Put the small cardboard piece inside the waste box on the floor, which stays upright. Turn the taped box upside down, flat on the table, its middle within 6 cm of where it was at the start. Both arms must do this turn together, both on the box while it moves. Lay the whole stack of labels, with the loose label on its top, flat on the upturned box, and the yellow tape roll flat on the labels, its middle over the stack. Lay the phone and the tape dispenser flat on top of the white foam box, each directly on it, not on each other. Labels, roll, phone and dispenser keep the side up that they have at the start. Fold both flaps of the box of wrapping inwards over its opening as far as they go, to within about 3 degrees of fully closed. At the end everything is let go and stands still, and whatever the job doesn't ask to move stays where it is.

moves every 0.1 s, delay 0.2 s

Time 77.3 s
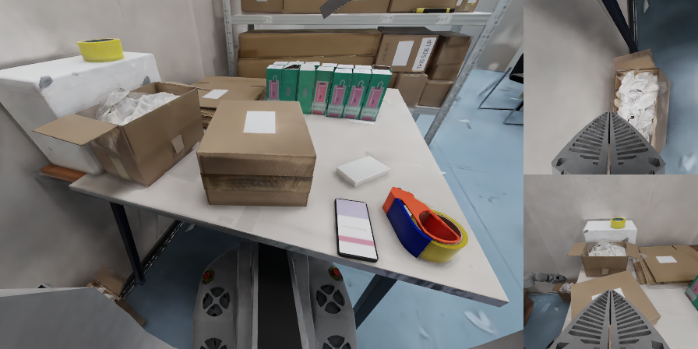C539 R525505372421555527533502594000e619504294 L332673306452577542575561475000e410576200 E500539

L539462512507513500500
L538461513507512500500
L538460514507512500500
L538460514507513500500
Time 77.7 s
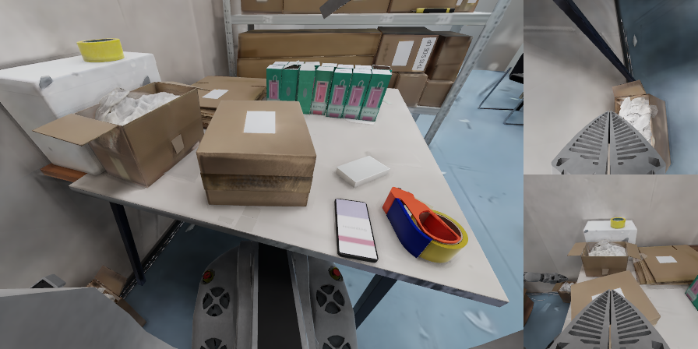C539 R525505372421555527533502594000e619504294 L350655314463571560570564468000e415568188 E500539

L538461514507513500500
L539461514507512500500
L539460515507512500500
L538460515507513500500
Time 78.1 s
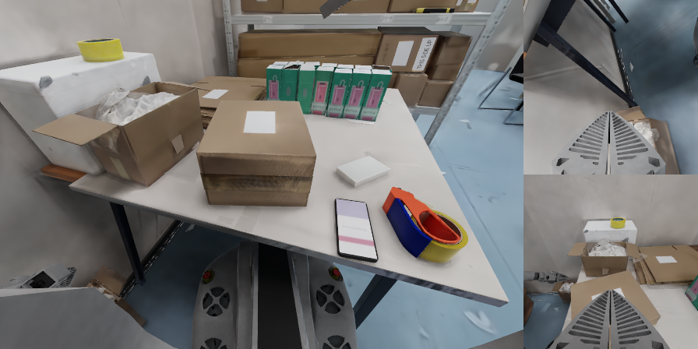C539 R525505372421555527533502594000e619504294 L366639321475564573564567463000e417562181 E500539

L538460515507513500500
L539461515507513499500
L540461516507513499500
L539461516507513500500
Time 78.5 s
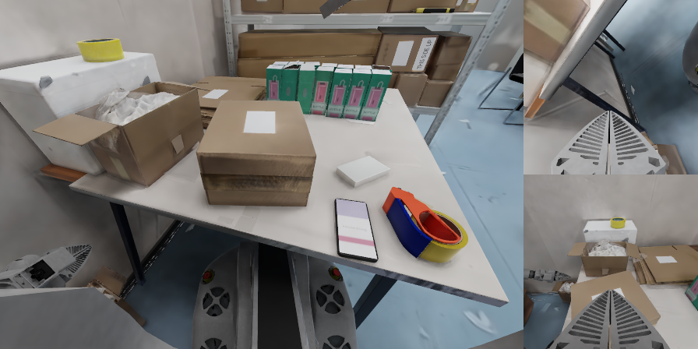C539 R525505372421555527533502594000e619504294 L379624327487556582559571461000e417557178 E500539

L540460516508513500500
L540460516508513500500
L540461516507513500500
L540460517507513501500
